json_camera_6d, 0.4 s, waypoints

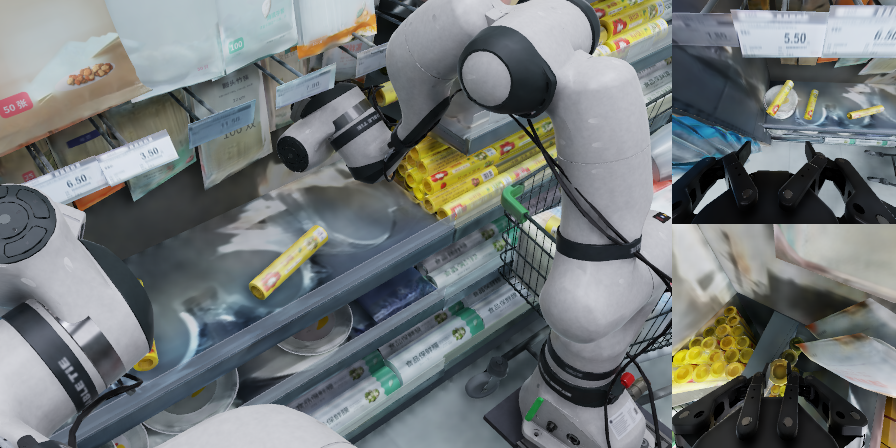R 73 -263 1441, 42 -41 81, -30 -90 -31, 31. L -357 126 805, -32 36 88, 78 -42 46, 89. Camera 1052, 0 -73 -68
{"right": {"position": [0.073, -0.263, 1.441], "rotation": [-0.856, 0.110, 0.504, -0.296, -0.904, -0.307], "gripper": 0.031}, "left": {"position": [-0.357, 0.126, 0.805], "rotation": [-0.538, -0.830, 0.144, 0.779, -0.425, 0.461], "gripper": 0.089}}

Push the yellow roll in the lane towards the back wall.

{"right": {"position": [0.112, -0.283, 1.453], "rotation": [-0.865, 0.072, 0.497, -0.270, -0.901, -0.340], "gripper": 0.025}, "left": {"position": [-0.357, 0.126, 0.805], "rotation": [-0.538, -0.830, 0.144, 0.779, -0.425, 0.461], "gripper": 0.089}}
